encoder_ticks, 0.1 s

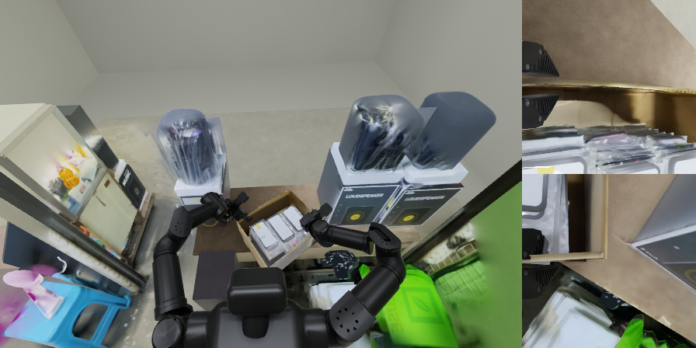R joints -89 -58 113 -111 -158 -30 -71, 461 -314 180, 15 -23 -96, -83 -56 0, 7. L joints 82 159 53 -64 92 30 -19, 598 55 164, 24 -38 -89, -83 -55 1, 22. Camera -73 -33 1329, 66 0 -75, -3 -100 -3
1038,1388,3329,780,246,1706,1243,7,2986,3862,2654,1317,3093,2389,1833,22

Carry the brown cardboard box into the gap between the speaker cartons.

1041,1389,3329,783,245,1708,1247,0,2947,3848,2655,1276,3108,2428,1838,24
